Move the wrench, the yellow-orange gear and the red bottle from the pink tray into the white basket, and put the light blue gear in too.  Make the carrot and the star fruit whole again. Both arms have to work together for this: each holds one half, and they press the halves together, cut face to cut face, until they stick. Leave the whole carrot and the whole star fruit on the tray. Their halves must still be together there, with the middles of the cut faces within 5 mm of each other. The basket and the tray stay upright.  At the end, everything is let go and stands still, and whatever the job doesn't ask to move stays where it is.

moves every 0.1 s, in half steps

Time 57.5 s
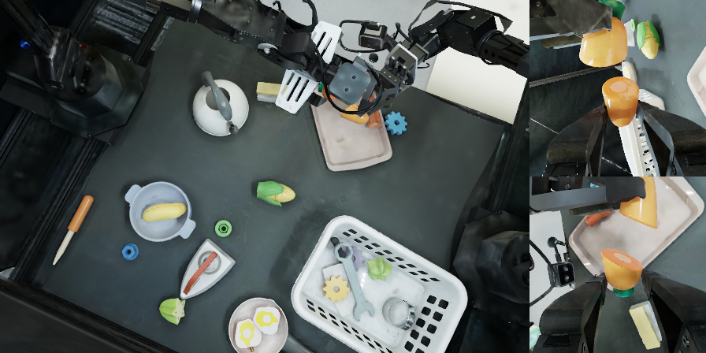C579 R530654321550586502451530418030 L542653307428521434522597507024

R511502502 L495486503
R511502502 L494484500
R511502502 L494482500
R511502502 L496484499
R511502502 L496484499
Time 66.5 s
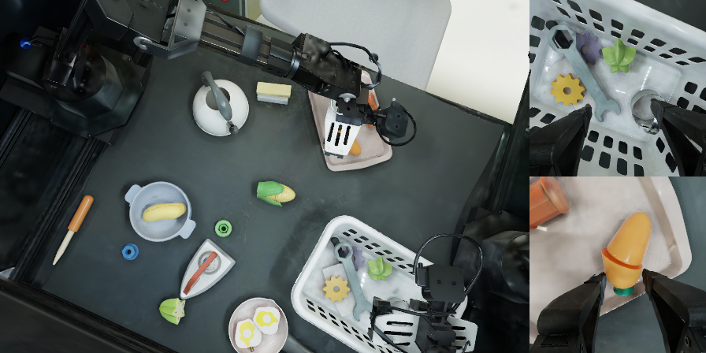C579 R539684306514599491473496404040 L557663225499595532600504491058

R499506507500498503516 L505552531505506494500
R499506507 L502532528507506495500
R503470505499498499500 L501522523508504494500
R507436507498498493500 L501520523508504494500
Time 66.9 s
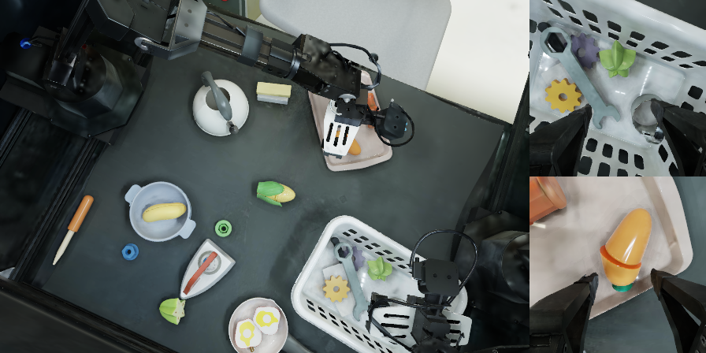C579 R538684306513599492473495404048 L557666226499595531599504490058

R503406497498500493500 L501520523508504494500
R499386489497500492500 L500518521508504494500
R468398466494498492500 L500518521508504494500
R443408447490496491500 L500518521510504495500
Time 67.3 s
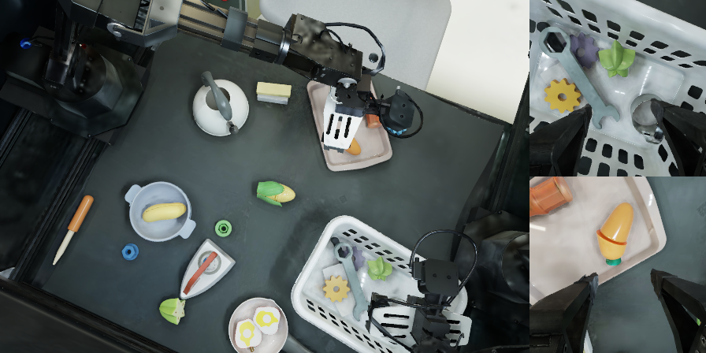C579 R537670305515598490474494404048 L557666226500595531599504490058

R412442419487496497500 L500518521510504495500
R397470405485496502500 L500518521510502495500
R389488402485496505500 L500518521508502494500
R389494402485494505500 L500518521508502494500
